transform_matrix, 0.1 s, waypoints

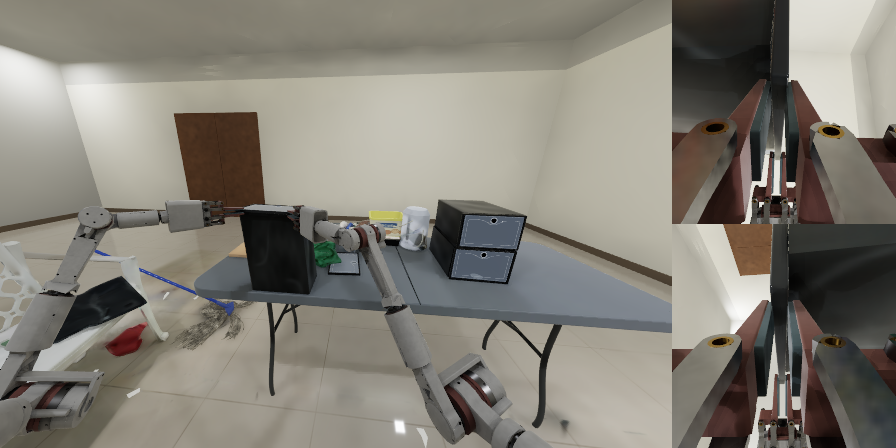R 778 156 308, 82 56 -3, -6 3 -100, 8. L 796 340 312, 70 -71 -7, 6 -3 100, 8. Base. Camera 98 1 478, 96 1 -28, 2 -100 1
right matrix: 0.563 -0.063 0.824 0.778 -0.824 0.032 0.565 0.156 -0.062 -0.998 -0.034 0.308; gripper: 0.008
left matrix: 0.710 0.062 0.702 0.796 0.704 -0.030 -0.709 0.340 -0.023 0.998 -0.065 0.312; gripper: 0.008
base: 0.000 0.000 0.000

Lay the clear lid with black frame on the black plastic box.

right matrix: 0.563 -0.065 0.824 0.776 -0.824 0.035 0.566 0.158 -0.065 -0.997 -0.034 0.308; gripper: 0.026
left matrix: 0.711 0.061 0.700 0.796 0.703 -0.027 -0.711 0.338 -0.024 0.998 -0.062 0.312; gripper: 0.026
base: 0.000 0.000 -0.001
